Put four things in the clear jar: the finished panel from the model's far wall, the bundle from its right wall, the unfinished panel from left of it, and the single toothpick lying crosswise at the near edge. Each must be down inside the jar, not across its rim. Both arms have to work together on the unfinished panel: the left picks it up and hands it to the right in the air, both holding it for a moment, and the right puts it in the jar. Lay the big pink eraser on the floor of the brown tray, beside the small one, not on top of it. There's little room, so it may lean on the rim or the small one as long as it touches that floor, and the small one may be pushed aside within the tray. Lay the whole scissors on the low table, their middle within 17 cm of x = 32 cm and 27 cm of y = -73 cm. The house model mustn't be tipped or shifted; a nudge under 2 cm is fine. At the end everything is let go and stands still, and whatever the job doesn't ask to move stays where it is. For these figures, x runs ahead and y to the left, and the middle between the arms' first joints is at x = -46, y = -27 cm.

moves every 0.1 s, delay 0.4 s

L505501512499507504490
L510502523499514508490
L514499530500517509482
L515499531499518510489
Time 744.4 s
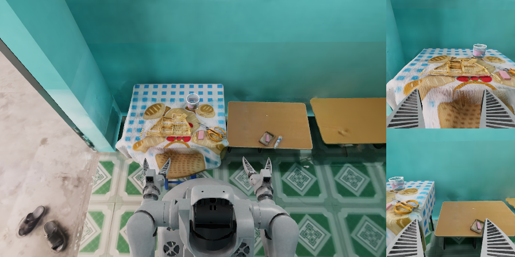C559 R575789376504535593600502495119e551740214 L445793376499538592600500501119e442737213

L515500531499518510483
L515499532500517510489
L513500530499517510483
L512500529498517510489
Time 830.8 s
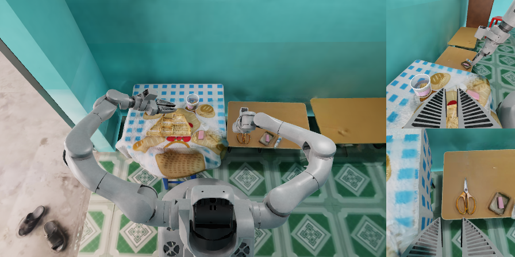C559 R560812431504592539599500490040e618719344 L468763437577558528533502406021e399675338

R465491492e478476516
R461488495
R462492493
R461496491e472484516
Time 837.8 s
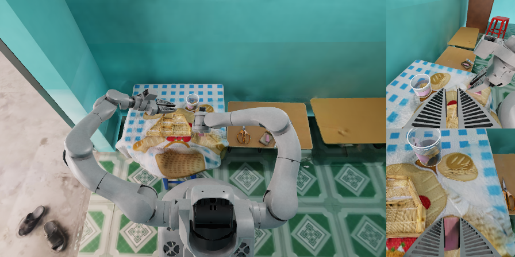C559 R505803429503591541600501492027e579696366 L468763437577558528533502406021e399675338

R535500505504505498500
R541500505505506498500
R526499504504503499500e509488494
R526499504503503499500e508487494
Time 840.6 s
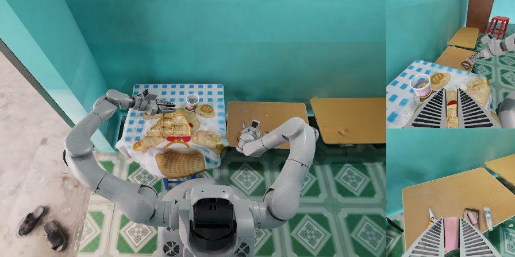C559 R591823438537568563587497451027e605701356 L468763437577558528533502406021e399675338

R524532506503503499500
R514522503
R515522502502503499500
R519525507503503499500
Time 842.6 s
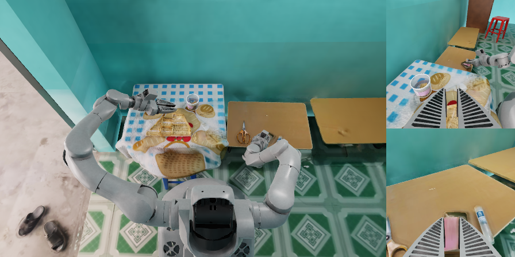C559 R617855445550557565580499440027e602739351 L468763437577558528533502406021e399675338

R500502499
R500502499
hold
hold
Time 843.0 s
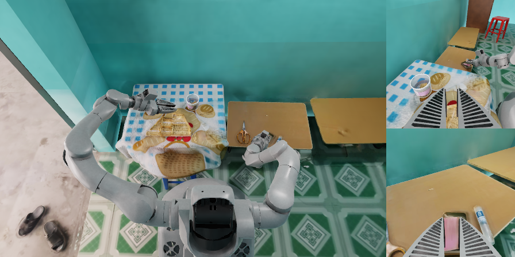C559 R618856445551557565579500439027e602740350 L468763437577558528533502406021e399675338

hold
R503505504
R505509508
R504512507
R503511504
R501509501
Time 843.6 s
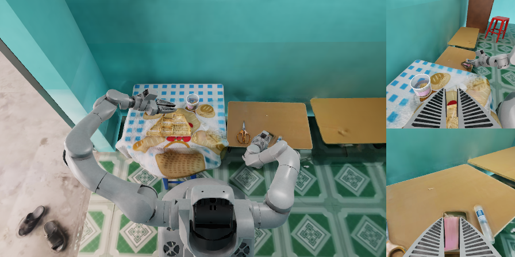C559 R618856446551557565579500439027e602741350 L468763437577558528533502406021e399675338

R499508500
R498508500
R498508500
R499507499499501500500
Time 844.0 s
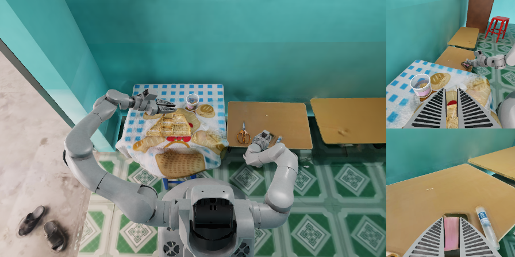C559 R620860448551556565579500439027e600745349 L468763437577558528533502406021e399675338

R499506499
R499506499
R499504499
R499502499
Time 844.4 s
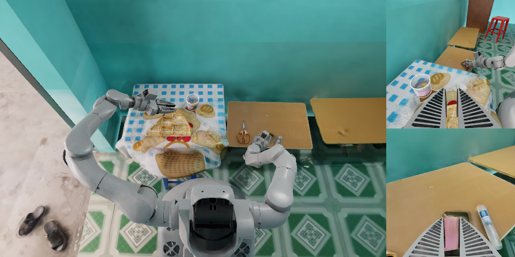C559 R620862449551556565579500439027e599747348 L468763437577558528533502406021e399675338

hold
hold
hold
R499501500500500501514
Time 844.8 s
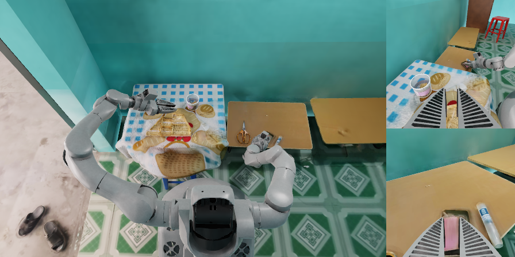C559 R620863449551557564578499438027e598749348 L468763437577558528533502406021e399675338

R499500500500500500508
hold
hold
hold
hold
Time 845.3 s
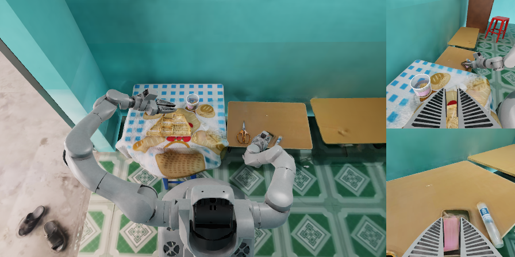C559 R620864449551557564578500438033e598749348 L468763437577558528533502406021e399675338

hold
R498495496
R495489492
R492475492501499500512
R490466492501499500512
R489459491502500501507
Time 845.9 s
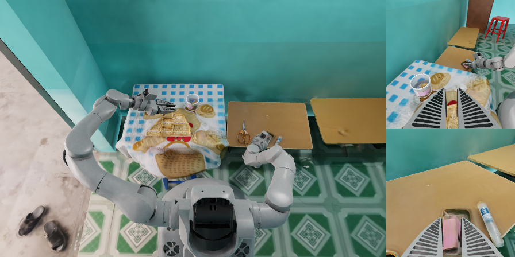C559 R620864449551557564578500438035e598749348 L468763437577558528533502406021e399675338

R487455491
R492470497
R496486504
R500496503
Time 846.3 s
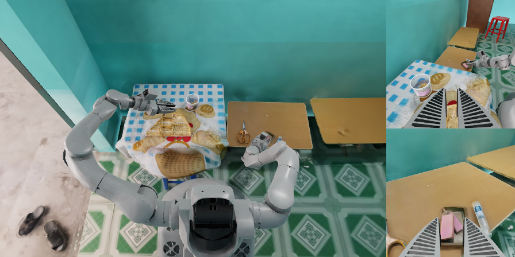C559 R616856442551558564579498438045e601740351 L468763437577558528533502406021e399675338

R501497502
R501497502
R500497503
R500498502
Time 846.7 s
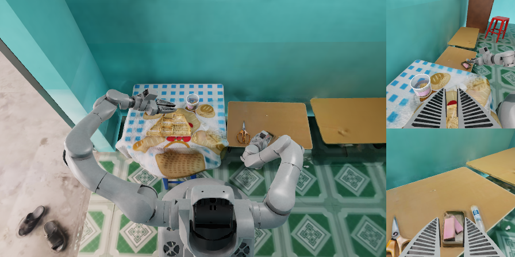C559 R613847440551558564579500438045e604732353 L468763437577558528533502406021e399675338

R500498501
hold
hold
hold
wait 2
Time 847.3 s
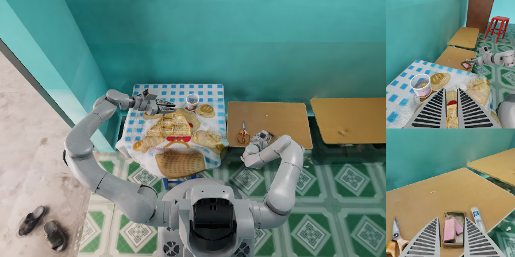C559 R613847440551557565579500438045e604731353 L468763437577558528533502406021e399675338

hold
hold
hold
hold
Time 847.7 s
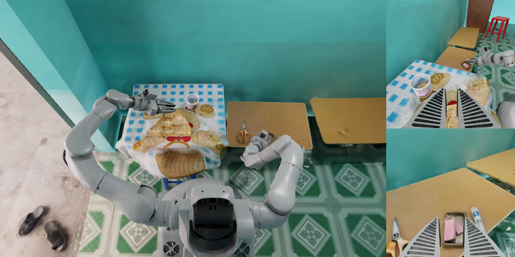C559 R613847440551557565579500438045e604731353 L468763437577558528533502406021e399675338

hold
hold
hold
hold
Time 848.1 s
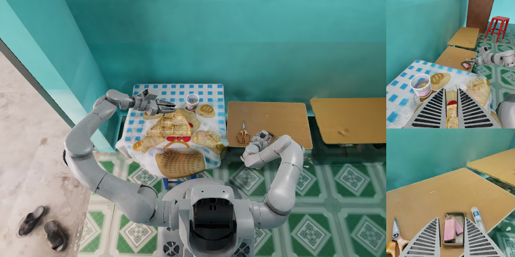C559 R613847440551557565579500438045e604731353 L468763437577558528533502406021e399675338

hold
hold
hold
hold
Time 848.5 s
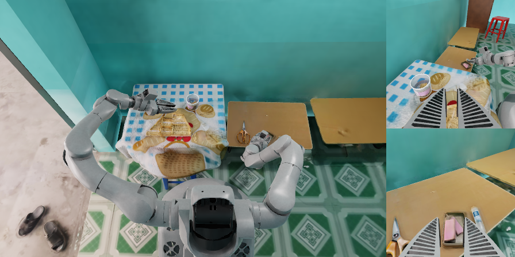C559 R613847440551557565579500438045e604731353 L468763437577558528533502406021e399675338

done
